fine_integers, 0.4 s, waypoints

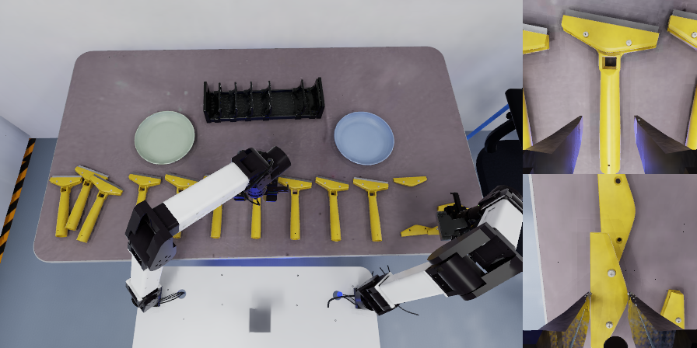R 192 -549 44, 0 1 -100, 100 5 0, 30. L 268 9 97, 6 0 -100, -1 -100 0, 41. Camera 11 -6 964, 35 0 -94, 1 -100 0
19166,-54950,4435,-21644,-22725,-88,2955,26832,903,9713,31396,-195,886,4143

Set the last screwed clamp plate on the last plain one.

19226,-53272,4430,-20955,-23417,-5,2231,26821,925,9728,31391,-265,880,4172
